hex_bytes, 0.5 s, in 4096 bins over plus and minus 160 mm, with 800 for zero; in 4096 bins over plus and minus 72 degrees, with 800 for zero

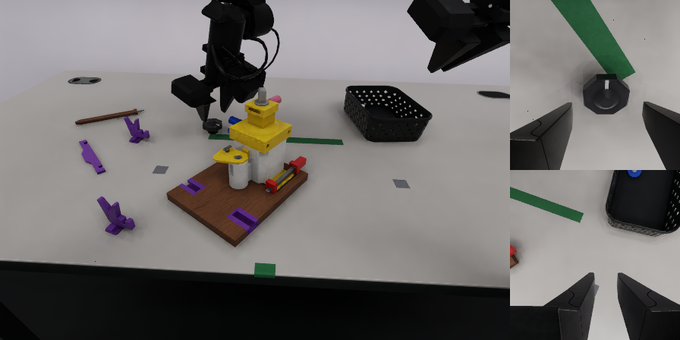R 268 108 401, -13 90 42, 96 0 30, 21. L -82 250 539, -21 96 16, -61 0 -79, 58. Camera 301, 1 60 80, 100 -2 0

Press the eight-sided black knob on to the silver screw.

800800800800800800BF480E7FE8F4800800800462
